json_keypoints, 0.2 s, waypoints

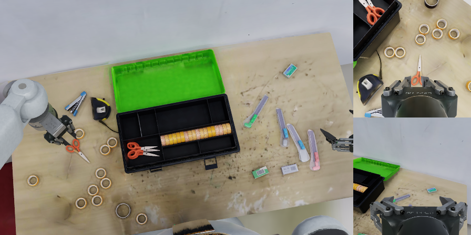R 301 -468 255, 76 30 -57, 36 -93 -2, 102. L 423 302 100, -17 -14 -98, -62 79 0, 24. Camera 95 28 1340, 26 -5 -96, -19 -98 0
{"right": {"points": [209.6, -504.3, 323.7, 279.2, -411.0, 256.3, 323.0, -524.6, 254.2]}, "left": {"points": [443.2, 318.5, 216.8, 409.3, 319.1, 99.6, 436.2, 284.7, 99.8]}}

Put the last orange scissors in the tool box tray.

{"left": {"points": [448.2, 326.0, 204.2, 414.7, 328.0, 87.0, 440.1, 293.8, 86.9]}}
